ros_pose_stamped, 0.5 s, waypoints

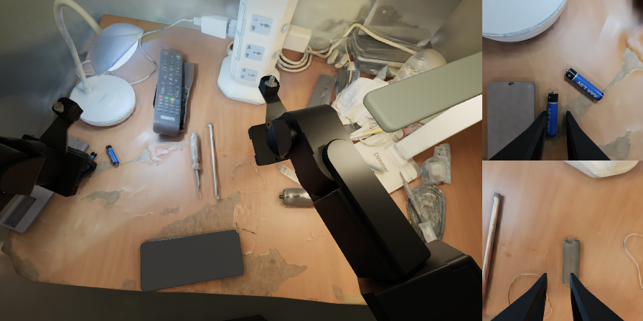R 604 -162 46, 32 9 -94, 20 -98 -3, 24. L 603 176 14, 36 -22 -91, -47 -88 2, 21. Camera 399 -29 480, 38 -17 -91, -13 -98 13
right_pose: {position: {x: 0.6039, y: -0.1615, z: 0.0455}, orientation: {x: -0.981, y: -0.098, z: -0.167, w: 0.031}}
right_gripper: {position: 0.0242}
left_pose: {position: {x: 0.6032, y: 0.1759, z: 0.0136}, orientation: {x: 0.947, y: -0.237, z: 0.208, w: 0.062}}
left_gripper: {position: 0.0206}

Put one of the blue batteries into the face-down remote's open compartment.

right_pose: {position: {x: 0.6066, y: -0.1778, z: 0.0358}, orientation: {x: -0.982, y: -0.099, z: -0.157, w: 0.018}}
right_gripper: {position: 0.0247}
left_pose: {position: {x: 0.6110, y: 0.1773, z: 0.0166}, orientation: {x: 0.946, y: -0.236, z: 0.213, w: 0.061}}
left_gripper: {position: 0.0210}
